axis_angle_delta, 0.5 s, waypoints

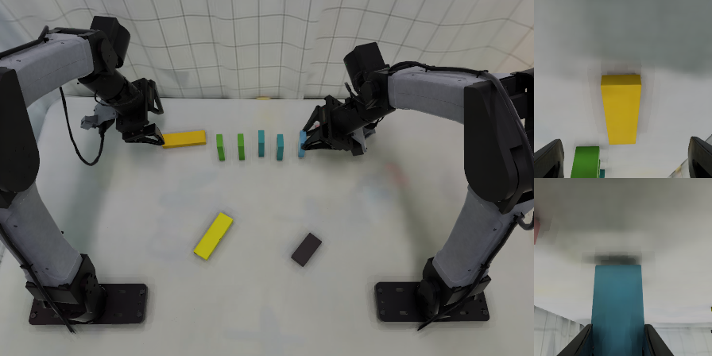R 326 -98 58, 0 65 -76, -100 0 0, 31. L 352 219 68, 4 -34 -94, 99 12 0, 76. Camera -91 4 738, 43 -2 -90, -1 -100 2

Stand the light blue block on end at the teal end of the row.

right position: -0.3 0.6 -0.5; rotation: 0.49 0.26 0.83 1.0; gripper: 0.0
left position: 0.0 -0.7 -4.0; rotation: -0.54 -0.46 -0.70 0.2; gripper: 7.6
